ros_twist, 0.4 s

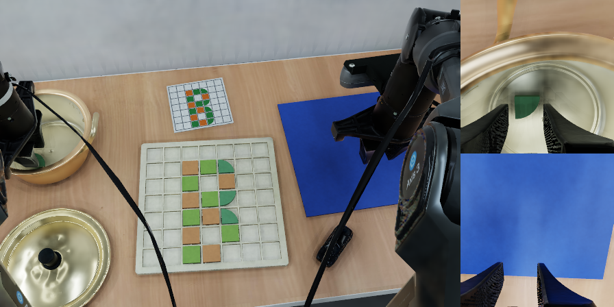R 291 -261 81, -1 2 -100, 4 -100 -2, 34. L 383 269 29, 0 -1 -100, 99 -11 0, 34. Camera -31 -5 655, 51 -6 -86, -11 -99 0

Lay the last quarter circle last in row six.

right_twist: {linear: {x: -0.001, y: -0.001, z: -0.002}, angular: {x: 0.01, y: 0.01, z: 0.00}}
right_gripper: {position: 0.034}
left_twist: {linear: {x: 0.003, y: 0.004, z: -0.014}, angular: {x: 0.01, y: -0.01, z: 0.00}}
left_gripper: {position: 0.033}
